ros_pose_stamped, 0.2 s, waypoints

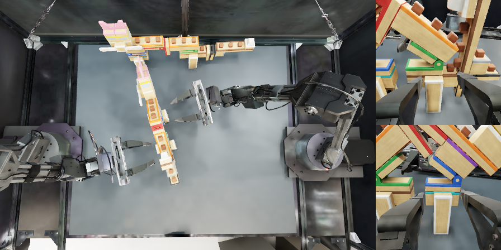R 130 30 113, -28 96 4, 96 28 5, 48. L -6 109 116, 27 -96 -7, -96 -27 8, 48. Camera 0 0 850, 11 -2 -99, 0 -100 2
right_pose: {position: {x: 0.1298, y: 0.0302, z: 0.1131}, orientation: {x: -0.400, y: -0.564, z: -0.447, w: 0.567}}
right_gripper: {position: 0.0481}
left_pose: {position: {x: -0.0064, y: 0.1086, z: 0.1160}, orientation: {x: 0.599, y: -0.418, z: 0.526, w: 0.435}}
left_gripper: {position: 0.0483}

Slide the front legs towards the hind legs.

right_pose: {position: {x: 0.1319, y: 0.0293, z: 0.1188}, orientation: {x: -0.397, y: -0.563, z: -0.452, w: 0.567}}
right_gripper: {position: 0.0491}
left_pose: {position: {x: -0.0050, y: 0.1118, z: 0.1181}, orientation: {x: 0.601, y: -0.418, z: 0.524, w: 0.435}}
left_gripper: {position: 0.0496}
